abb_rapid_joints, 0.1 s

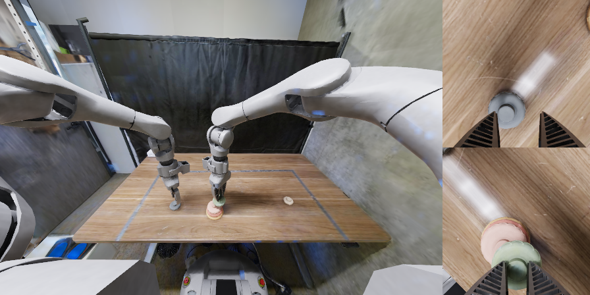R joints 40 -1 -126 -77 148 -60 -24, 304 39 116, 0 0 -100, 75 -66 0, 24. L joints -45 45 139 -101 -95 58 -7, 320 269 78, 0 1 -100, -75 -66 0, 49. Base. Camera -117 29 643, 87 0 -49, 1 -100 1
T_ROB_R: MoveAbsJ [39.5,-0.7,-126.0,-76.5,147.7,-59.9,-23.7], vmax, fine, tool0;
T_ROB_R: g_MoveTo 23.9;
T_ROB_L: MoveAbsJ [-44.9,45.3,138.7,-101.3,-95.2,58.0,-6.8], vmax, fine, tool0;
T_ROB_L: g_MoveTo 49.1;
Set_base [0.0,0.0,0.0];

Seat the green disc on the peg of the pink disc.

T_ROB_R: MoveAbsJ [39.5,1.1,-125.9,-75.2,149.0,-60.0,-24.4], vmax, fine, tool0;
T_ROB_R: g_MoveTo 17.3;
T_ROB_L: MoveAbsJ [-45.2,46.1,139.4,-101.1,-93.4,57.7,-8.4], vmax, fine, tool0;
T_ROB_L: g_MoveTo 49.7;
